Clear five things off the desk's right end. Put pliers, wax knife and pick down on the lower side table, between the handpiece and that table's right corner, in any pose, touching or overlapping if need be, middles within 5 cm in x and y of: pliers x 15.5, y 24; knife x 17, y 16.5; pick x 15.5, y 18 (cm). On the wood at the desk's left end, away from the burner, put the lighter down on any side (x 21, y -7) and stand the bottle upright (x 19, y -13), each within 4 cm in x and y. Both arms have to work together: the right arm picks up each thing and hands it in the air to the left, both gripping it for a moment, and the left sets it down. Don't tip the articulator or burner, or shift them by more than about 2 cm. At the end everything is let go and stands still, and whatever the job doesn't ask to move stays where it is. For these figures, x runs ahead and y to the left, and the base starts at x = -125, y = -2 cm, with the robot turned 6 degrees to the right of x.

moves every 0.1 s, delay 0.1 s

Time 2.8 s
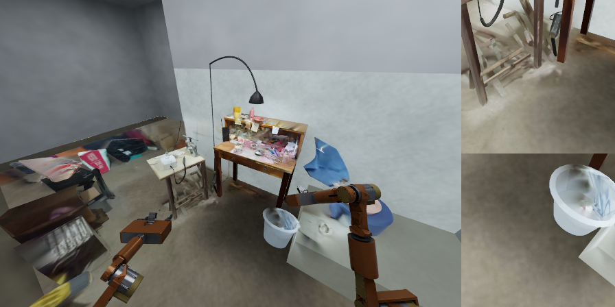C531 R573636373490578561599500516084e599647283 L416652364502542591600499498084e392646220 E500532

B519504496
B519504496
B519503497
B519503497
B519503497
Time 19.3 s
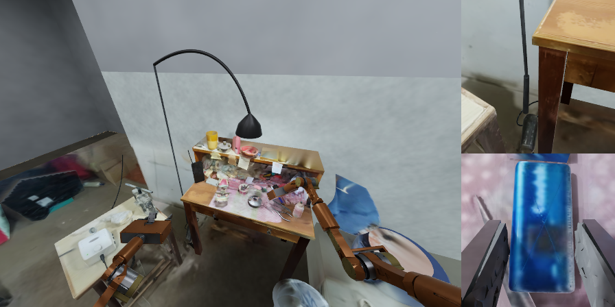C531 R565680418481586547593500537024e599633303 L415648361503542591600500497084e388642218 E500532

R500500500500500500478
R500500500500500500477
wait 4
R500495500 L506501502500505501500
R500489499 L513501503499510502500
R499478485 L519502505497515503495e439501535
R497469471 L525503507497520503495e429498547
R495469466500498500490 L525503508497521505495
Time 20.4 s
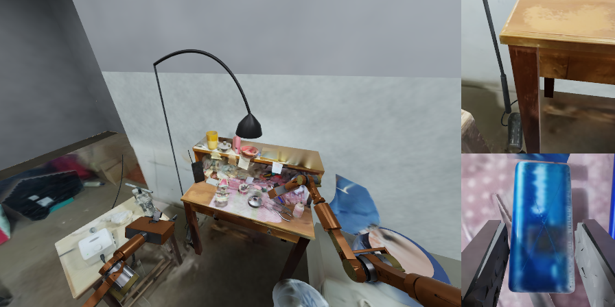C531 R565672414481586548593499537024e599634301 L422650363518545587598502479080e373642228 E500532

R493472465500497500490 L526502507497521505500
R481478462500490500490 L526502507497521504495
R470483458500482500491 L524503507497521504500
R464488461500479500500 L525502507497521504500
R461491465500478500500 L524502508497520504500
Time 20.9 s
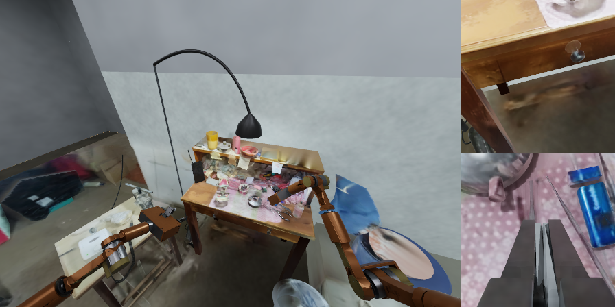C531 R554660393472586543583499555000e600638293 L437651366547553570581506441072e346636255 E500532

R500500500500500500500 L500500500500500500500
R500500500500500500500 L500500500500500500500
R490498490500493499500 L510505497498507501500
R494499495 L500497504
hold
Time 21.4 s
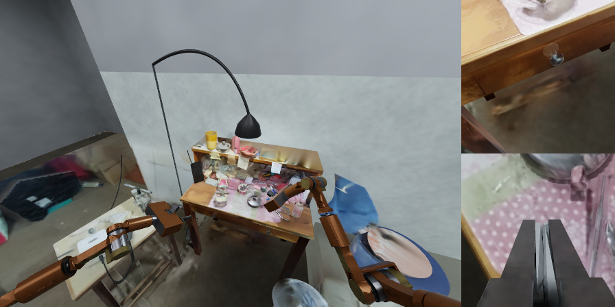C531 R547659385467587537574500567000e600639292 L441652368554555564573507432072e339630267 E500532

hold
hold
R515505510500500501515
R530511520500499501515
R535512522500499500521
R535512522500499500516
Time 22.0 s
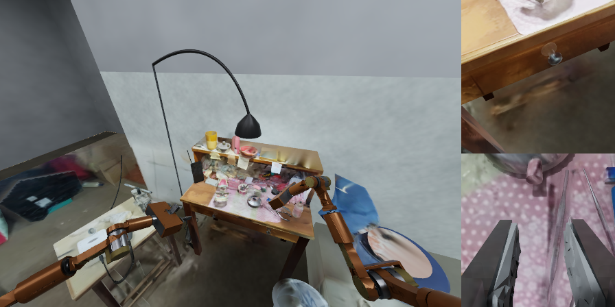C531 R555662391466586538574499567021e604638293 L441652368554555564573507432072e339630267 E500532

R535512522500499500518
R535512522500500500515
R520506512
R505501503
hold
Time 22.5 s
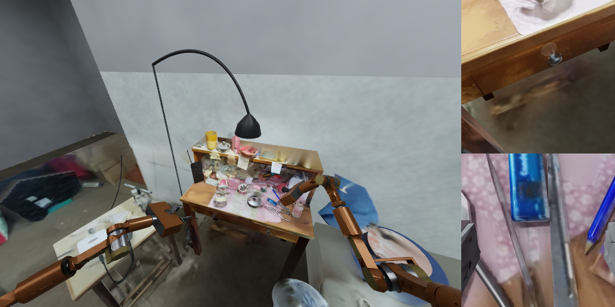C531 R571667401467586538574499567046e612636297 L441652368554555564573507432072e339630267 E500532

hold
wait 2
R495505502498498498500
R491511505496497496500
R486517509494496495488
R482521511493494494488
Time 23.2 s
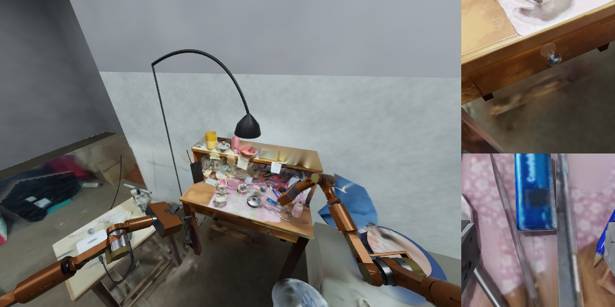C531 R568671402468589533572500570041e611634300 L441652368554555564573507432072e339630267 E500532

R487518508496496495500
R493515505498498498500
R497512502
R499509501
R500507500
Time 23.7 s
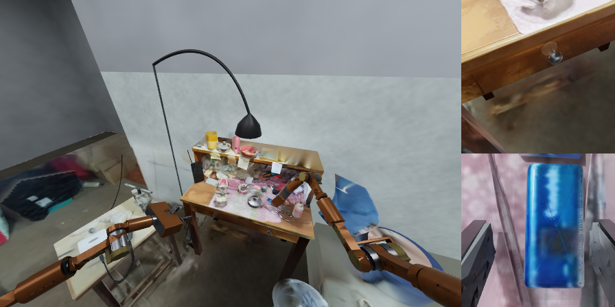C531 R563679405472592526568500574034e606630307 L441652368554555564573507432072e339630267 E500532

R500505499
hold
hold
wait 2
R502500502
R503501503
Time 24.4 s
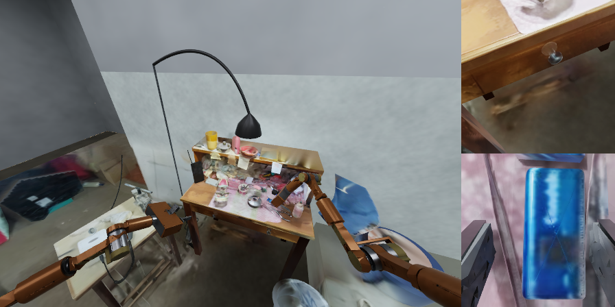C531 R563680406472592526568500574034e606631307 L441652368554555564573507432072e339630267 E500532

R502501502
R501501501
R500500500
R500500500
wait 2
R501500501
R501499502
R501499501500500500466
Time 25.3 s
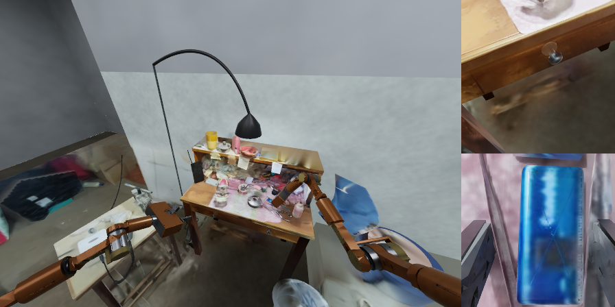C531 R563681406471592525567501574034e606630307 L441652368554555564573507432072e339630267 E500532

R501500500500500500466
R500500500500500500477
R500500500500500500477
R500500500500500500477
hold
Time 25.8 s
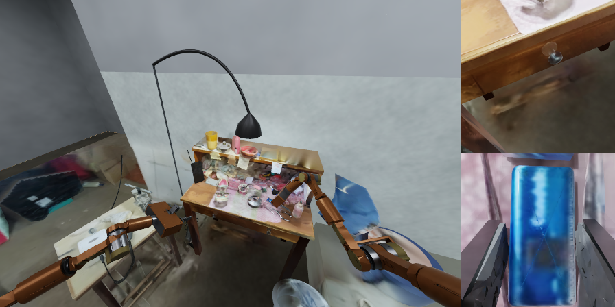C531 R563681406471592526567500574024e606630308 L441652368554555564573507432072e339630269 E500532

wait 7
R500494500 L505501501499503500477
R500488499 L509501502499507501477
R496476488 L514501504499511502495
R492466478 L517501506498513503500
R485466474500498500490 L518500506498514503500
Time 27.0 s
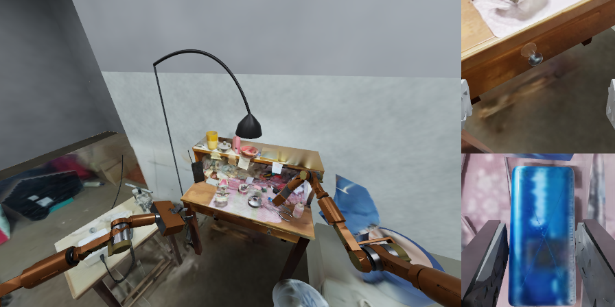C531 R563673403472592526568500574020e606631307 L446653368561558554563506423048e336625277 E500532

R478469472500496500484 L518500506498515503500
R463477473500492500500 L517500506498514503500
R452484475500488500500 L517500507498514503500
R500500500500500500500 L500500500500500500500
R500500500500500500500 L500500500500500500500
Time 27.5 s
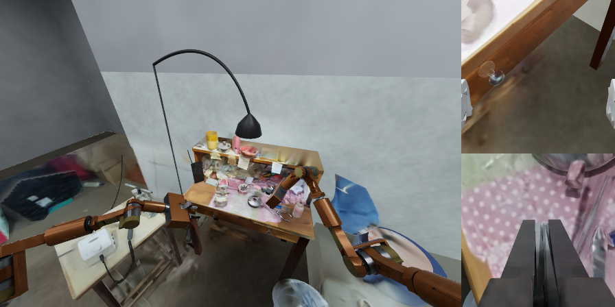C531 R549661390469593522559500580000e601632305 L455653371569562537543506410048e333612299 E500532

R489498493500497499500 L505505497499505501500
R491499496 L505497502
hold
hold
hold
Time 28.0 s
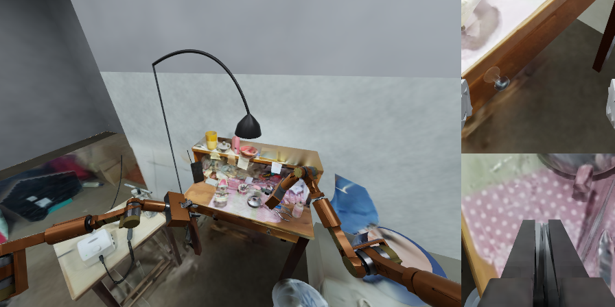C531 R547661389469593521558501582000e601633303 L456653371570562536541507409048e333611300 E500532

R508498494503503503514
R517496488506507505511
R527496480509511506521
R534495475512514507518
R536495473513515508523
R536495472513515509519
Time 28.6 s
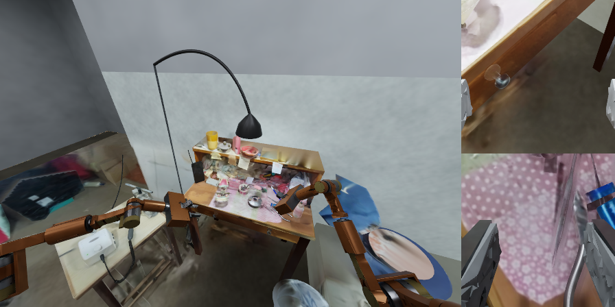C531 R559657381466583543573494569038e608641283 L456653371570562536541507409048e333611300 E500532

R536496472513515508523
R536497473513515508519
R535499478512514508520
R533502484511513508516
R529505491510512507500
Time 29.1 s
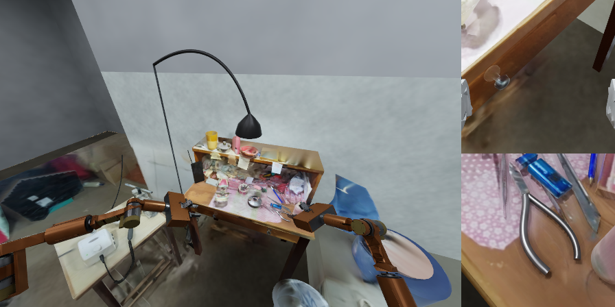C531 R578654370470563572590493544082e613646244 L456653371570562536541507409048e333611300 E500532

R526507497509511506500
R524509503508510506500
R525512507508510506500
R520510507507509505500
R515508505505507504500
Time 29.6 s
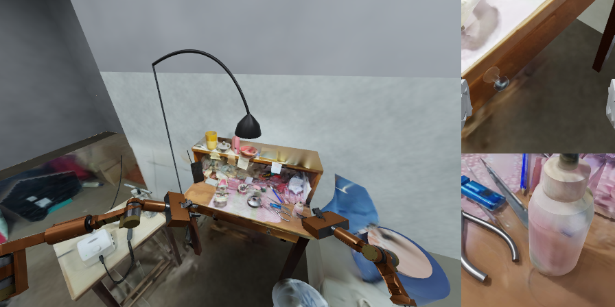C531 R592657371479545587597498524084e611643226 L456653371570562536541507409048e333611300 E500532

R507504502503503502500e505498496
Re506499499
hold
hold
hold
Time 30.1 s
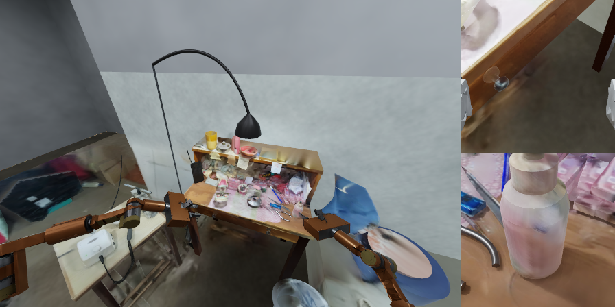C531 R595658372482541589598500520084e611643225 L456653371570562536541507409048e333611300 E500532

R498505508
R495509515
R493511523
R491514528499499500500
R493511524499499500487
R496508519500500500487
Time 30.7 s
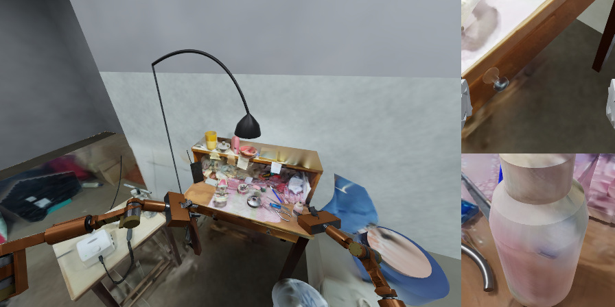C531 R592665382481542589598501520079e610645233 L456653371570562536541507409048e333611300 E500532

R497506514500500500490
R497504510500500500493
R499501506
Re504500501
hold
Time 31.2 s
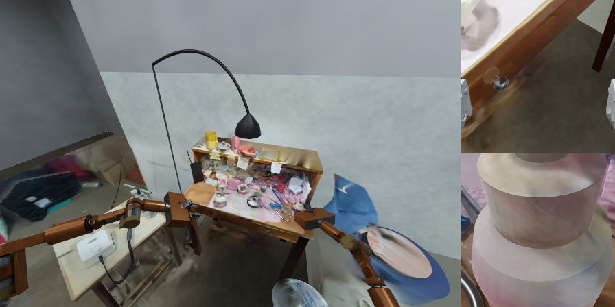C531 R591667387481542589598501520065e609646239 L456653371570562536541507409048e333611300 E500532

hold
hold
R500501500500500500471
R500500500500500500471
R500500500500500500490
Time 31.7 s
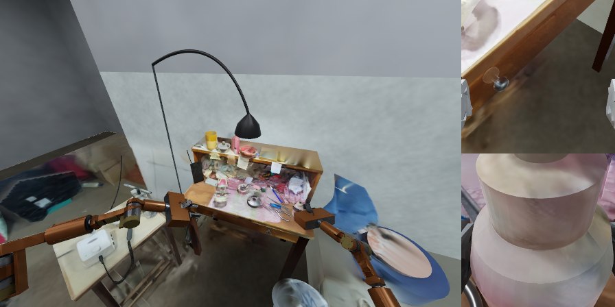C531 R591667387481542589598501520046e610646239 L456653371570562536541507409048e333611300 E500532

R499500500500500500491
R500500500500500500492
R500500500500500499492
hold
hold
hold
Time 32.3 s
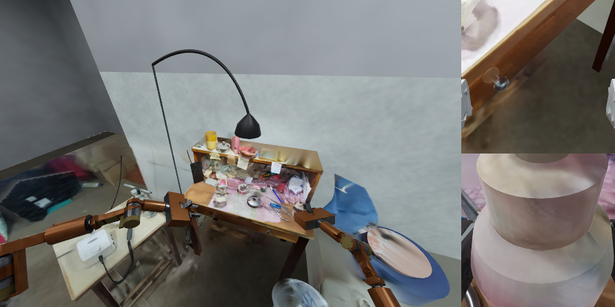C531 R591667388482542589598500520044e610646239 L456653371570562536541507409048e333611300 E500532

hold
R500490499 L501500500500501499500
R499480497 L503500500500502498500
R496470496 L505500501500503497506
R495462495 L506500502500504496506
R478466495501496501490e498501505 L506500502500504496505
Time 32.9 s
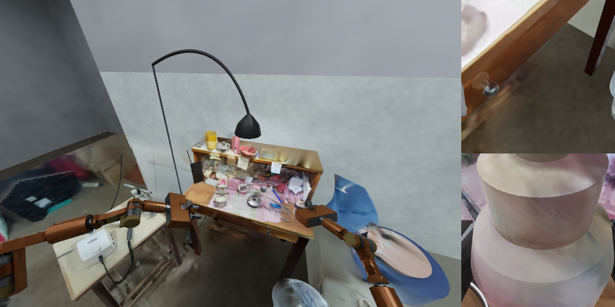C531 R590658386482544588598499521044e607646239 L458654370573560532537504407053e332610301 E500532

R462475495501493501490e500501507 L507500502500504496500
R449487495500491500490 L507500502500504496500
R443496495500490500490 L506499502500504496500
R441499495500489500490 L506499502500504495507
R441499495500489501490e498501511 L506500503500504495507
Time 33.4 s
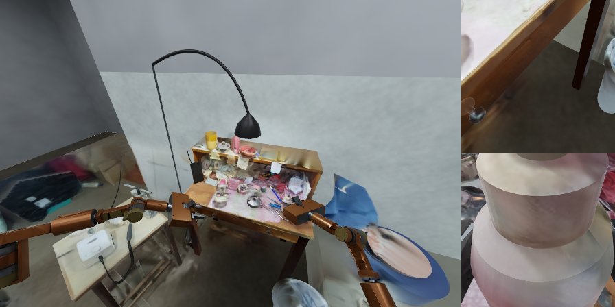C531 R566650383469543585594500535044e603647243 L461654370580554526530502405060e332605306 E500532

R441498495501490501490e499501514 L506500503500504496505
R442499496501490500490 L507499502500504496500
R442499496500489500490 L507499502500504496505
R441498496500489500490 L506499502500504496500
R441499495500489500490 L507499501500504495505
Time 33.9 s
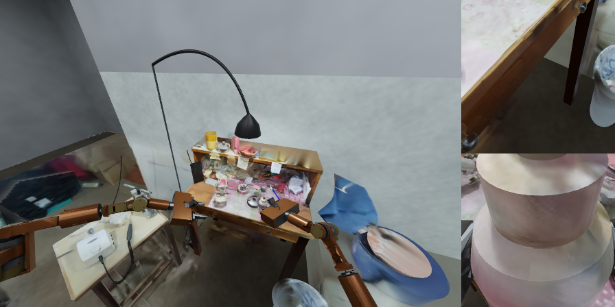C531 R531650380451543575584500555044e598648252 L465653372587546519521501402071e335605309 E500532

R440499495500489501490e496500526 L507500501500504495500
R441498495500490501490e498499529 L507501501499504496500
R443498496501490500490 L507500501499504496500
R441498496501489500490 L508500501500504495507
R440499495500489500490 L508500501500504495507
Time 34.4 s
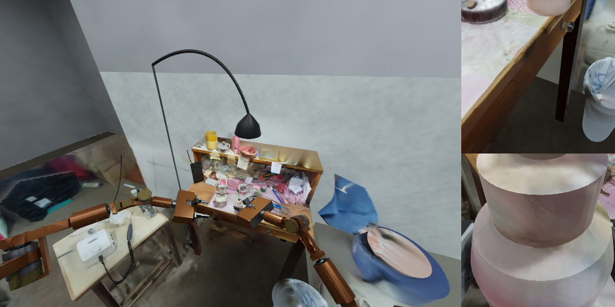C531 R502649377437542565572500569044e594647263 L468653373591539513514500401078e340611308 E500532

R452498496500492501490e493495530 L506500500500503496500
R464497497500494501490e500495528 L504500501500502497500
R483498500501496499490 L502500500
R496499500
hold
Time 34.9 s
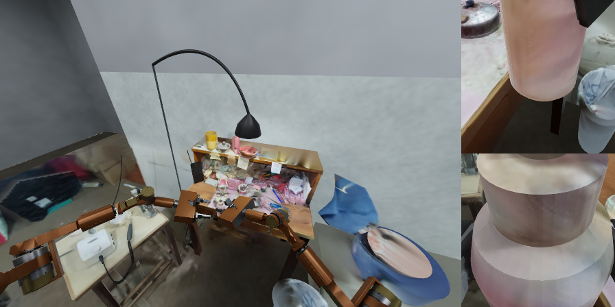C531 R483649375430542557563500578044e589645275 L470653373594534509510500400081e346616307 E500532

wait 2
L511504501500500500496
L522509502
L526510501500500500492
L525509501500500500493
L525509501500500500492
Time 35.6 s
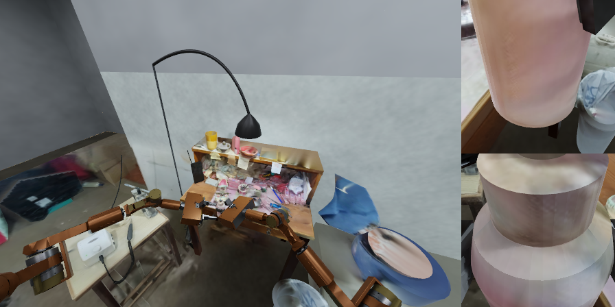C531 R483649375430542557563500578044e589645275 L480658373594534508509499400072e353619308 E500532

L526510500500500500493
L515505500500500500468
L504501500500500500469
L500500499499500500488
L500500500500500500491
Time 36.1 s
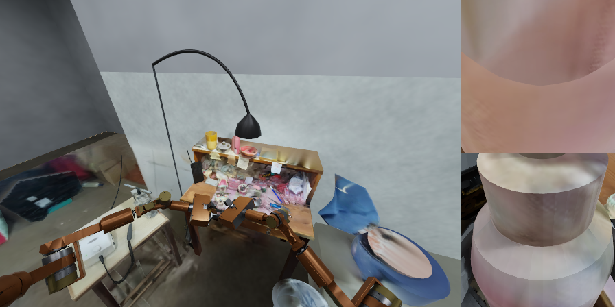C531 R483649375430542557563500578044e589645275 L487661374593534509510499401044e359621309 E500532

L500500500500500500491
L500500500500500500491
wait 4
R500500500500500500540
R500500501500500500540
R500500500499501501524
hold
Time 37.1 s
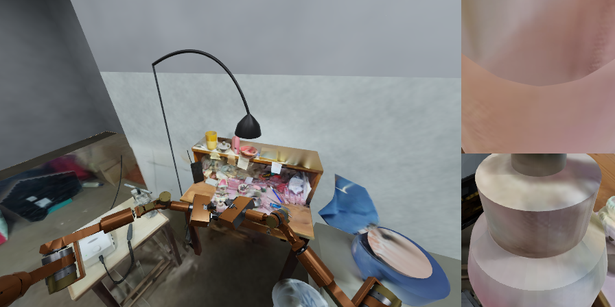C531 R483649375430542557563499578083e589645275 L487661373593535509510499400044e359621309 E500532

hold
hold
hold
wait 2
R507496494
R514492489
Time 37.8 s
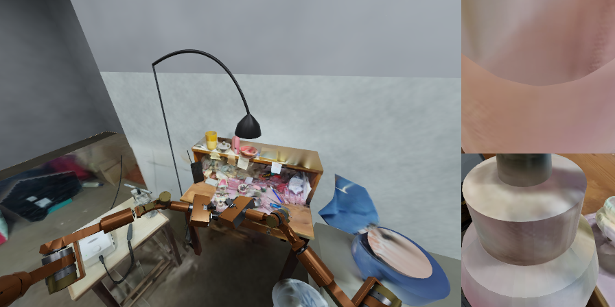C531 R483648375430541558563500577083e591645274 L487661373593535509509499400044e359621309 E500532

R524489484 L488500508499496500490
R531487480499500499500e530503492 L476500517499492500490
R545496490496500495494e536500504 L461501527500487500490
R557505503494501491494 L451502534500484500490
R560509509493501490492 L448502536500483500490
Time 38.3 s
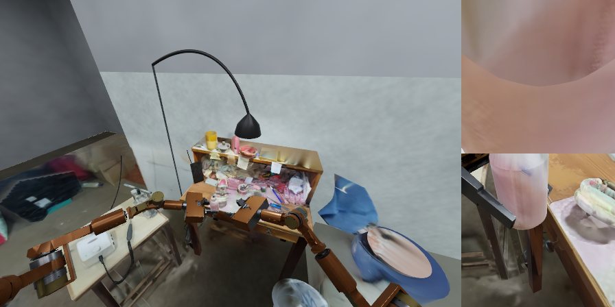C531 R501643369432547556563500577079e603646273 L475660383591534522524498403044e353621306 E500532

R560512510492501490493 L449502535500483500490
R560511511492501489491 L453505538500484500490
R559511512492501489493 L459507542500484500490
R559510512492501490492 L474508538500487500490
R560510511492501490493 L487509532501491501490
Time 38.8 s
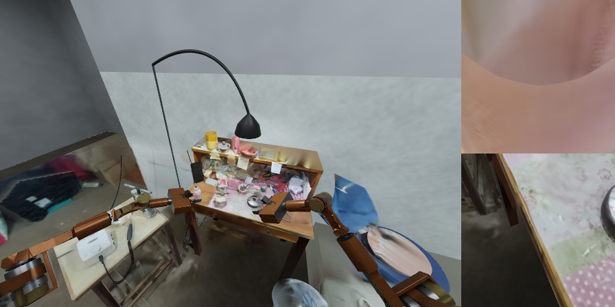C531 R536651374445569547565499576060e622640282 L448665406578535551555499416044e346621301 E500532

R560511511492501489492 L498511530500494500490
R559511512492502489493 L504512530500495500490
R554511515492502490493 L508512530500495500490
R549512518492501490494 L509512529500496499490
R539512519493501491500 L507512521500497499490
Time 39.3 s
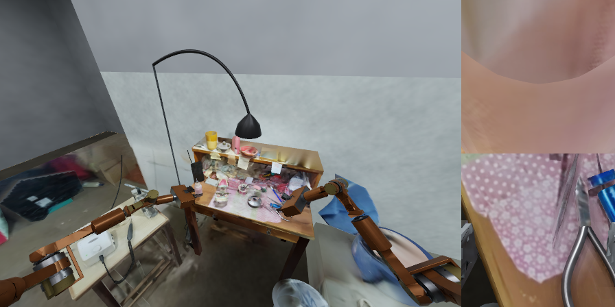C531 R564657380461584537566498575047e635633291 L448670421573535558563499422044e357623305 E500532

R530511520494501491500 L505513512
R526513522493501491500 L503511505
R524513524493501492500 L502508501
R519510520495501493500 L501504500
R513507515496500495500
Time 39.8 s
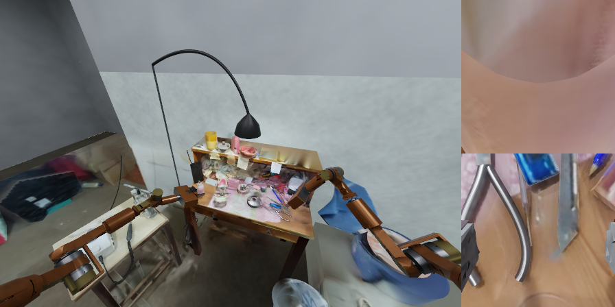C531 R579664392475593526567497574047e636626303 L450676425572535560565499424044e367626307 E500532

R507504507498500497500
R502500502
hold
hold
L500501500500499500490
L500503500500498500490
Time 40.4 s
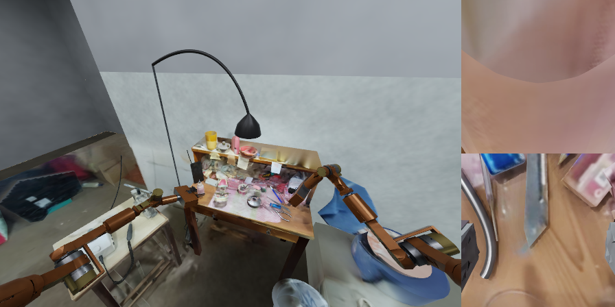C531 R582666395480595524567496574047e635624307 L450676425572535560565499424044e367626307 E500532

L500504500
L500504500
L500503500
L500503500
L501503500
